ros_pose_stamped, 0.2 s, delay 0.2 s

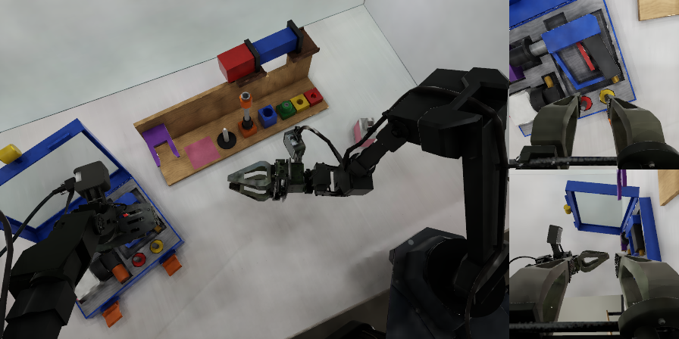R 352 -51 150, 52 85 0, -3 2 -100, 45. L 379 175 126, 18 0 -98, -19 -98 -3, 29. Camera 153 15 763, 31 -17 -94, -51 -86 -1
right_pose: {position: {x: 0.3521, y: -0.0510, z: 0.1502}, orientation: {x: -0.677, y: 0.204, z: -0.179, w: 0.684}}
right_gripper: {position: 0.0450}
left_pose: {position: {x: 0.3793, y: 0.1748, z: 0.1258}, orientation: {x: -0.991, y: 0.094, z: -0.090, w: 0.006}}
left_gripper: {position: 0.0291}

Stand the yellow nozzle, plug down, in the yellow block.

right_pose: {position: {x: 0.3520, y: -0.0510, z: 0.1501}, orientation: {x: -0.677, y: 0.204, z: -0.178, w: 0.685}}
right_gripper: {position: 0.0439}
left_pose: {position: {x: 0.3620, y: 0.1680, z: 0.1013}, orientation: {x: -0.993, y: 0.112, z: -0.047, w: 0.006}}
left_gripper: {position: 0.0284}
